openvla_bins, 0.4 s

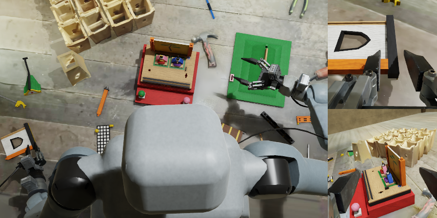R 276 -151 1291, -90 -37 25, 43 -87 24, 80. L -566 157 1505, -34 -71 62, 91 -41 2, 31. Camera 1544, 0 -17 -99

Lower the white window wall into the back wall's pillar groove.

128 128 128 128 128 128 202 126 122 134 128 128 129 74
